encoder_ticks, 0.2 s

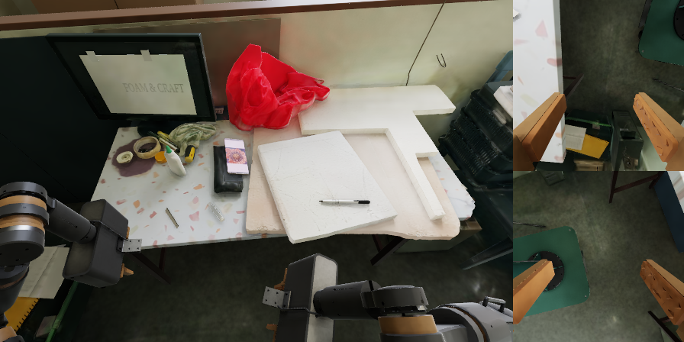R joints 157 -94 18 119 35 -100 -161, 353 -25 101, 10 44 -89, 97 -24 -1, 63. L joints -134 -81 136 -134 -26 131 17, 449 305 90, 2 -8 -100, -98 -18 -1, 49. Base. Camera 272 -1 646, 61 3 -79, 1 -100 -3
3831,983,2249,3398,2450,905,213,63,528,1131,3591,520,1748,3536,2238,49,0,0,2048

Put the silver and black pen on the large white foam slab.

3849,981,2236,3391,2461,928,217,62,518,1132,3594,529,1736,3536,2252,48,0,0,2048
